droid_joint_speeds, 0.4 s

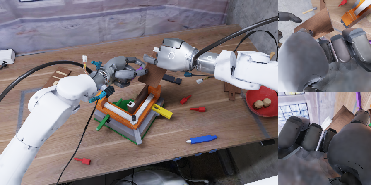R joints -40 -67 -12 -138 -57 21 30, 524 -95 335, 72 -5 -69, -43 -81 -39, 85, tips -42 -110 249, -42 -214 250, -8 -135 151, 11 -139 143, 32 -146 135. L joints 28 44 31 -126 -44 50 -7, 521 -44 310, -14 -96 -26, 87 1 -49, 8, tips -18 158 235, -18 172 236, 0 141 147, 18 144 139, 35 150 128. Camera 48 86 883, 55 -12 -83, -21 -98 0

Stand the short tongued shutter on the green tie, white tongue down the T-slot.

[-0.12, -0.06, 0.29, -0.20, 0.23, -0.02, 0.18, 0.09, 0.000, 0.000, 0.000, 0.000, 0.000, 0.000, 0.000, 0.000, 0.000, 0.000, 0.000, 0.000, 0.000, 0.000, 0.000, 0.00, 0.00, 0.00, 0.00, 0.00, 0.00, 0.00, 1.00, 0.000, 0.000, 0.000, 0.000, 0.000, 0.000, 0.000, 0.000, 0.000, 0.000, 0.000, 0.000, 0.000, 0.000, 0.000]
